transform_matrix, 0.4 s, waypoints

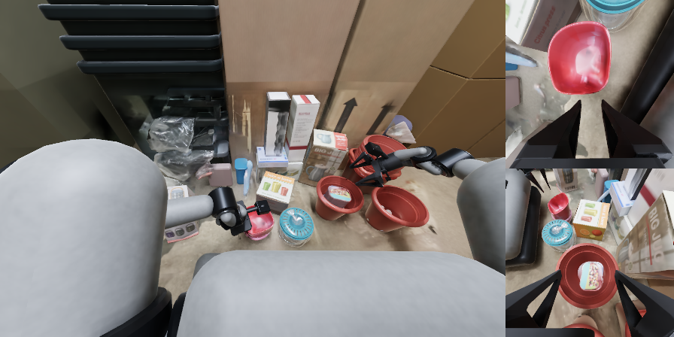R 486 -340 272, 11 70 -71, 99 -15 0, 87. L 339 91 157, 19 -18 -97, -94 -31 -13, 32. Base. Camera 66 59 736, 70 0 -72, 0 -100 1
right matrix: 0.106 0.989 0.105 0.486 0.698 -0.149 0.701 -0.340 0.709 -0.001 -0.706 0.272; gripper: 0.087
left matrix: 0.276 -0.941 0.195 0.339 -0.934 -0.311 -0.176 0.091 0.226 -0.133 -0.965 0.157; gripper: 0.032
base: 0.000 0.000 0.000

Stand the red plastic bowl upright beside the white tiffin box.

right matrix: 0.106 0.989 0.106 0.486 0.698 -0.149 0.700 -0.340 0.708 0.000 -0.706 0.272; gripper: 0.088
left matrix: 0.224 -0.955 0.192 0.326 -0.939 -0.264 -0.219 0.020 0.260 -0.132 -0.957 0.147; gripper: 0.034
